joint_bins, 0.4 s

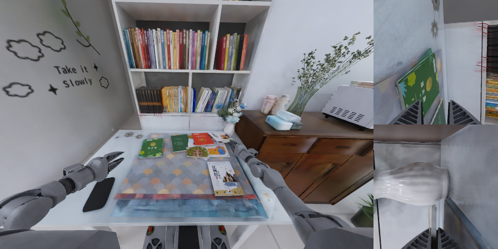R joints -60 -25 1 -60 110 -19 10, 594 -379 49, 98 11 -15, -15 -1 -99, 4. L joints 102 5 -45 -127 -129 41 41, 316 385 150, 91 -17 -37, 37 -7 93, 30. Base. Camera -120 24 609, 87 -2 -49, -1 -100 2

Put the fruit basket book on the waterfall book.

125 128 128 124 128 129 130 0 128 128 128 128 128 128 128 63 128 128 128
